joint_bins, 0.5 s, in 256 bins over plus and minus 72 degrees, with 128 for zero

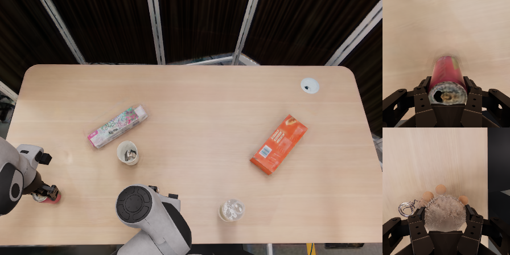R joints -3 -6 56 -162 18 160 93, 239 33 75, 1 3 -100, -98 19 0, 57. L joints 6 0 14 -158 13 147 -23, 317 378 62, -21 5 -98, -24 -97 0, 48. Camera 191 -74 890, 37 -4 -93, -7 -100 2

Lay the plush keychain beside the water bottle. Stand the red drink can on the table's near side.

140 109 115 128 146 111 109 106 128 126 128 128 128 126 128 144
